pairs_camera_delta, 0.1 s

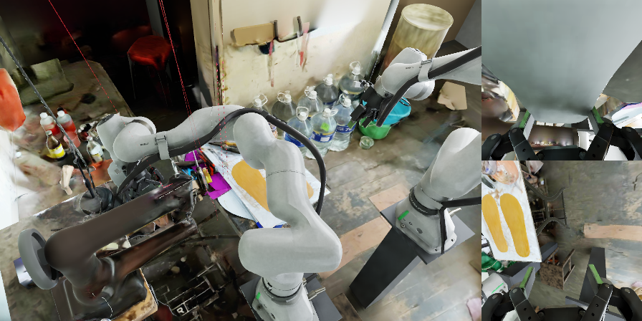R 457 -133 1378, -39 68 62, 80 -8 59, 90. L -329 147 1290, 32 82 48, 69 -54 47, 89. Camera 1173, 1 -62 -78

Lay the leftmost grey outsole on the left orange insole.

R: position x=+0 y=+0 z=+0 rotation rx=+0.0 ry=-0.1 rz=+0.0 grip=+1 | L: position x=+2 y=-4 z=-2 rotation rx=+0.1 ry=+0.0 rz=+0.0 grip=-12
